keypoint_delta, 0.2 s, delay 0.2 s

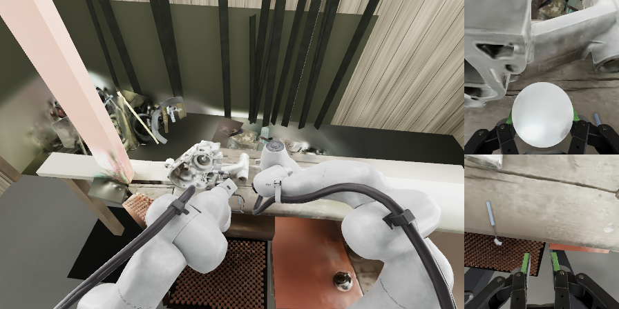R 173 963 588, 1 100 0, 99 -1 12, 34. L -37 1044 664, 2 75 66, 100 0 -4, 69. Camera 1086, 1 75 66, 100 -2 0

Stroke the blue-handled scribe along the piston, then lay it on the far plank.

R500500500505500501496500500 L490472462471501495554501499
